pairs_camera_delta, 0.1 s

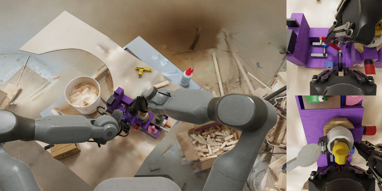R -80 60 1134, -46 11 88, -52 77 -37, 5. L -81 136 1150, 22 1 98, 87 46 -20, 12. Camera 1113, 1 -44 -90

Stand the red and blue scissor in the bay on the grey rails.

R: position x=+0 y=+0 z=+0 rotation rx=+0.1 ry=+0.0 rz=-0.1 grip=-5 | L: position x=+2 y=-4 z=-2 rotation rx=+0.2 ry=+0.1 rz=+0.0 grip=-12
